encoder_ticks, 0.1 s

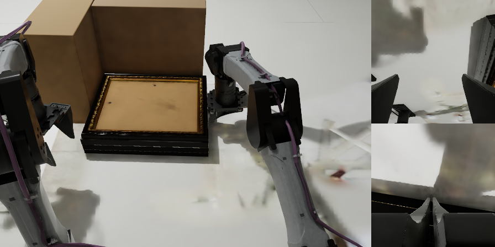R joints 16 150 140 -71 8 105, 522 -63 18, 19 -9 -98, -98 -3 -19, 3. L joints 22 97 84 -79 1 -57, 271 308 138, -1 -2 -100, 98 -18 -1, 86. Camera -241 7 698, 73 1 -68, 3 -100 1
2236,3754,3637,1243,2136,3243,3,2302,3153,3008,1154,2055,1399,86

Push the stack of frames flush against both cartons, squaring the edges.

2221,3716,3619,1205,2127,3224,3,2300,3144,3008,1151,2048,1396,87
